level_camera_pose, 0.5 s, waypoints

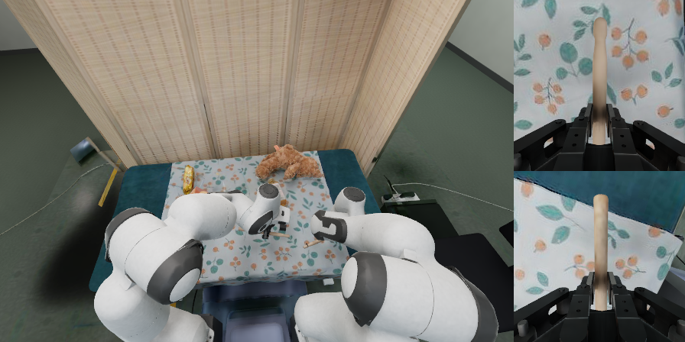R 308 983 421, 0 100 1, 38 0 -92, 15. L 24 989 437, -1 100 -1, -17 -1 -99, 15. Camera 1094, -2 78 62, 100 2 0
R577746355500600501538500408015 L506747359499600499483499401015

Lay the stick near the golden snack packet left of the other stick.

R577746355500600500537500407000 L506746359499600500484500401000
